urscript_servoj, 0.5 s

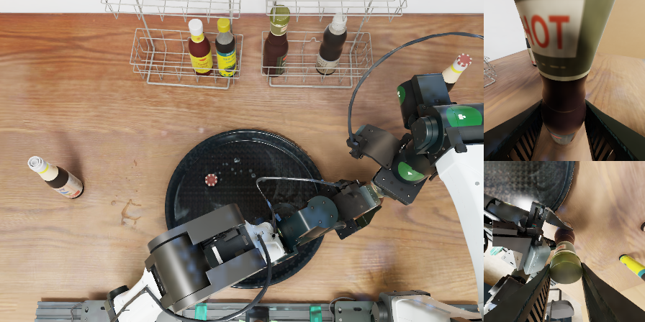R joints 5 81 77 -84 0 -49, 234 -229 208, 2 0 -100, 81 -59 2, 42. L joints -65 122 51 56 0 -1, 235 -223 95, 43 -86 -27, -89 -45 0, 53. Camera 28 30 896, 34 1 -94, 0 -100 0
servoj([0.0877, 1.4202, 1.3360, -1.4671, -0.0054, -0.8596]) # right
rq_move(139) # right
servoj([-1.1302, 2.1298, 0.8841, 0.9753, -0.0020, -0.0096]) # left
rq_move(107) # left

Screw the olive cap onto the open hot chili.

servoj([0.0823, 1.4185, 1.3573, -1.4696, -0.0187, 0.4099]) # right
rq_move(146) # right
servoj([-1.1301, 2.1301, 0.8845, 0.9753, -0.0013, -0.0056]) # left
rq_move(222) # left
